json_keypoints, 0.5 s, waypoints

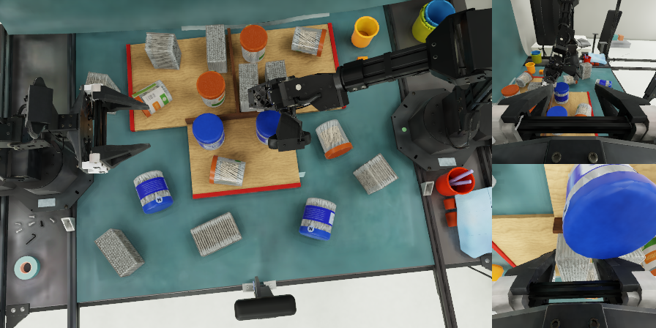R 115 -94 66, 37 0 -93, -2 100 -1, 52. L -7 181 284, -3 -100 -8, -100 2 4, 66. Camera -236 12 930, 21 -1 -98, -10 -99 -1
{"right": {"points": [71.0, -94.0, 177.4, 115.7, -129.7, 66.0, 114.2, -57.8, 65.5]}, "left": {"points": [-4.1, 301.0, 293.2, -50.4, 182.5, 285.5, 35.8, 180.5, 281.7]}}

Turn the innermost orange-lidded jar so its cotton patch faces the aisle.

{"right": {"points": [52.2, -82.6, 237.4, 96.7, -117.3, 125.7, 95.5, -46.2, 125.8]}, "left": {"points": [-4.1, 301.1, 293.4, -50.4, 182.5, 285.6, 35.8, 180.5, 281.9]}}
